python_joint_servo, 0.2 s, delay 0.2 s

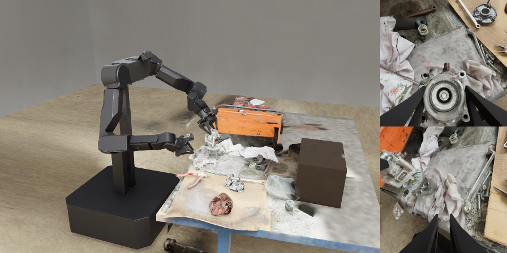R joints -6 24 5 -94 -59 12 57, 439 -197 121, 55 63 -54, 37 -77 -53, 15. L joints 58 -17 -84 96 60 53 -50, 503 -15 175, 58 -26 -77, -42 -91 -1, 54. Camera 985 -1733 855, -32 88 -34, 94 34 0
right.servo_j([-0.108, 0.413, 0.080, -1.637, -1.033, 0.217, 0.989])
right.gripper.move(0.015)
left.servo_j([1.011, -0.305, -1.461, 1.676, 1.039, 0.920, -0.868])
left.gripper.move(0.054)

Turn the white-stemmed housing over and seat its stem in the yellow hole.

right.servo_j([-0.102, 0.413, 0.083, -1.621, -1.027, 0.210, 0.990])
right.gripper.move(0.016)
left.servo_j([0.967, -0.297, -1.466, 1.636, 1.036, 0.896, -0.823])
left.gripper.move(0.013)
